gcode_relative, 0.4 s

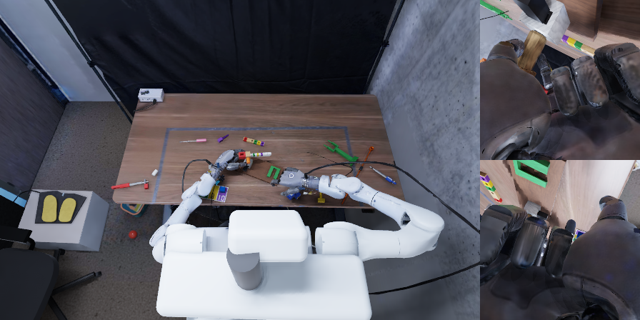R 349 -118 100, 11 26 -96, -68 -69 -26, 45, tips -56 -137 240, -52 -192 241, -25 -147 137, -3 -149 133, 15 -155 126. L 529 28 72, 8 -86 -50, 100 9 0, 19, tips -69 152 225, -70 181 226, -35 153 129, -16 156 127, 5 164 120. Camera -160 41 1321, 48 2 -88, -1 -100 -2

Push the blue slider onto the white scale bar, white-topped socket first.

T1 G91 G1 X-16.3 Y-15.7 Z-13.9 A-1.3 B7.7 C-1.9 S48.3
T2 G91 G1 X0.0 Y0.0 Z0.0 A0.0 B0.0 C0.0 S0.0
